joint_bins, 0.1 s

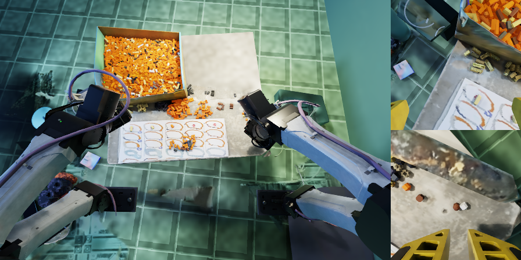R joints 31 86 48 -48 9 73, 225 -202 51, 14 -10 -99, -67 -74 -3, 15. L joints -22 67 47 -52 -25 -51, 245 286 130, 42 29 -86, 55 -83 -1, 94. Camera 60 -4 725, 25 2 -97, 2 -100 -1

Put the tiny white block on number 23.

128 127 127 129 128 127 39 128 128 128 128 128 128 255
